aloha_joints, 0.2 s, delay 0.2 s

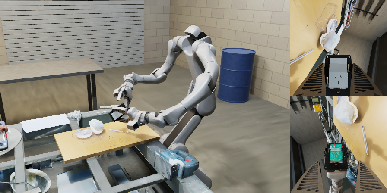R joints -60 -21 -19 -99 142 -31 -43, 548 101 159, 42 86 -29, -41 -11 -91, 113. L joints 20 66 85 -69 -168 50 -19, 605 159 137, 57 -81 -16, 40 10 91, 83. Camera 984 1676 823, -33 -88 -34, -94 35 0
[0.351, 1.151, 1.485, -1.204, -2.940, 0.879, -0.336, 0.69, -1.050, -0.364, -0.328, -1.727, 2.478, -0.542, -0.756, 0.94]

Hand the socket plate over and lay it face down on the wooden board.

[0.376, 1.142, 1.459, -1.190, -2.931, 0.888, -0.328, 0.57, -1.050, -0.364, -0.327, -1.732, 2.480, -0.541, -0.757, 0.94]
